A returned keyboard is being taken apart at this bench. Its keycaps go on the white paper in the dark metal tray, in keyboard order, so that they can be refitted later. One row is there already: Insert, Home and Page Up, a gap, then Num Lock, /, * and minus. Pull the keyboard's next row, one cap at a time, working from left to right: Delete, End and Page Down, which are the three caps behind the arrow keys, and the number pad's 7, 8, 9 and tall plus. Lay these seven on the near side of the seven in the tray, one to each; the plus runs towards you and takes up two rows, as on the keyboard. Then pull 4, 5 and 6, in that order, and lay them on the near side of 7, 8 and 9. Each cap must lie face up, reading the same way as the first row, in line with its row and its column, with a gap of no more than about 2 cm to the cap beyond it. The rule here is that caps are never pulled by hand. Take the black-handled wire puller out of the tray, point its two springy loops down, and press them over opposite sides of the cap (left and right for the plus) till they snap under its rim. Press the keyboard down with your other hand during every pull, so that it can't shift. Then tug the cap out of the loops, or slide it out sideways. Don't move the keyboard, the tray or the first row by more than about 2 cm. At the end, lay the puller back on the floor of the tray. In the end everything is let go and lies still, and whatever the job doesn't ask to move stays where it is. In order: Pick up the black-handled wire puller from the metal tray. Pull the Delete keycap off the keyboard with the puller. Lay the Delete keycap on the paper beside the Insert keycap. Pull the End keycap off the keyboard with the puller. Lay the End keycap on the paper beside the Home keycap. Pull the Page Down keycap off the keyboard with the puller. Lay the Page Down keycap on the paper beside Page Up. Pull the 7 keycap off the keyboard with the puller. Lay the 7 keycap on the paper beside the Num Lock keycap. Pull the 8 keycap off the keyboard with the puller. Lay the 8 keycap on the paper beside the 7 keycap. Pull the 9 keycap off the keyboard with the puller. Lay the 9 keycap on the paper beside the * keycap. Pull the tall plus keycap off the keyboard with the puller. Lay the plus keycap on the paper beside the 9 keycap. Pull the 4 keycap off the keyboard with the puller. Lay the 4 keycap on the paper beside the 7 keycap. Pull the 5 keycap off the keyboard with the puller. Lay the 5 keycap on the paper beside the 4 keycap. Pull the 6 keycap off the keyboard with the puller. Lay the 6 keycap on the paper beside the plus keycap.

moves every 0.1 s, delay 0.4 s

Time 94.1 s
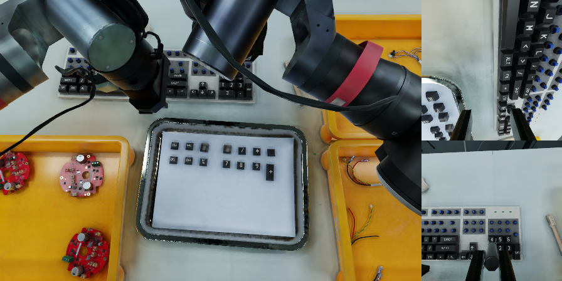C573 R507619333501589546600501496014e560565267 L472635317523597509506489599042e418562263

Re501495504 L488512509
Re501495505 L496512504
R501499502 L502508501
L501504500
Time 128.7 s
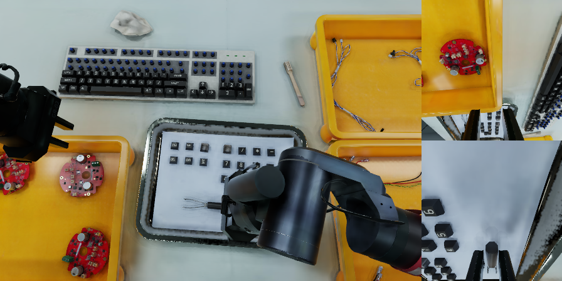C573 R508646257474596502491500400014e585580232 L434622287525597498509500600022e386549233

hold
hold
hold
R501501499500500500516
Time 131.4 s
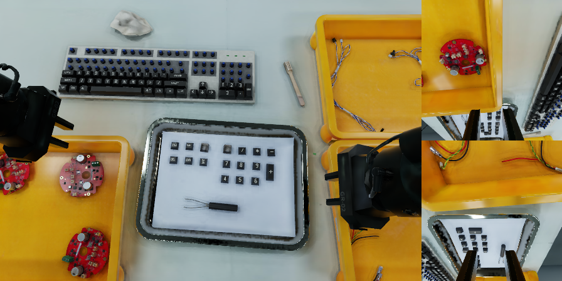C573 R557621264473596502493500400029e619548220 L434622287525597498509500600022e386549233

R504499500
R502499501
hold
hold
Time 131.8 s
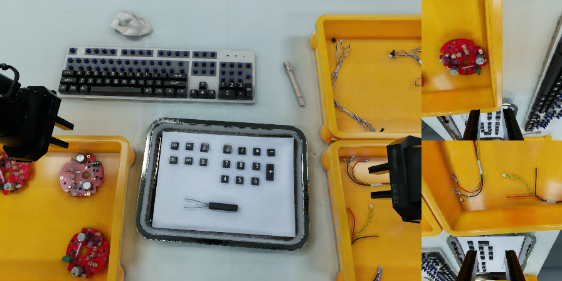C573 R569619266474597502492500400029e624537216 L434622287525597498509500600022e386549233

hold
hold
hold
hold
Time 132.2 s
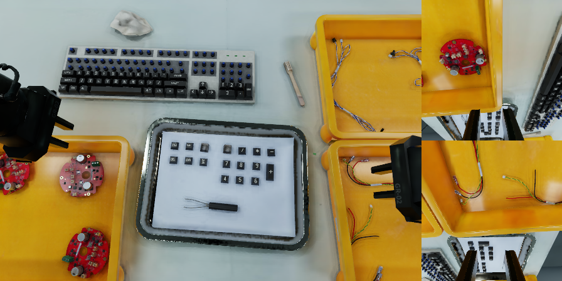C573 R570619266474597502492500400029e624536216 L434622287525597498509500600022e386549233

hold
hold
hold
hold
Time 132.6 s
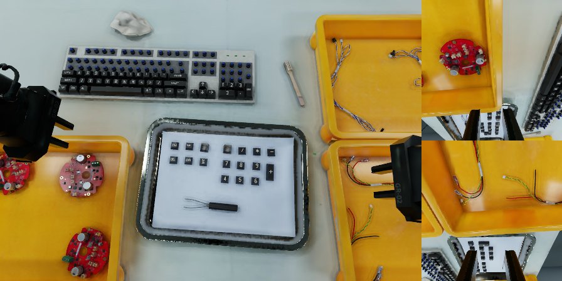C573 R570619266474597502491500400029e624536216 L434622287525597498509500600022e386549233

hold
hold
hold
hold
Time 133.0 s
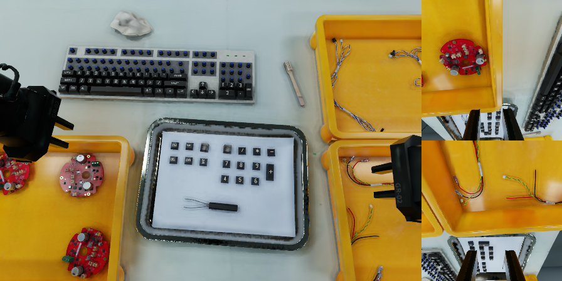C573 R570619266474597502491500400029e624536216 L434622287525597498509500600022e386549233

done
